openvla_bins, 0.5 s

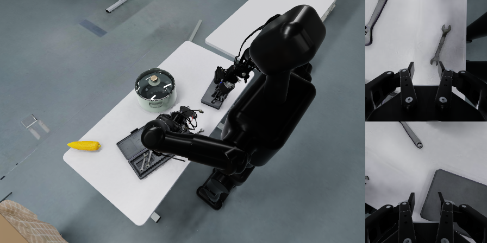R 180 -132 1257, -39 42 82, 13 -86 50, 43. L 17 63 1179, 19 24 95, 81 51 -28, 49. Camera 1113, -1 -50 -86

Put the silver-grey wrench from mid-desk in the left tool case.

128 128 128 128 128 128 127 168 123 148 119 150 173 145
